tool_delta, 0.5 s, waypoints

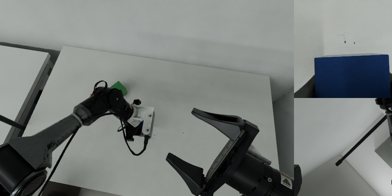R 66 307 67, -86 1 52, -38 67 -64, 88. L -14 665 188, 41 90 -12, -17 -5 -98, 49. Camera 749, 0 91 41, 100 0 0

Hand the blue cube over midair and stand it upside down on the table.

R499500500500500499501 L485499521502497503459
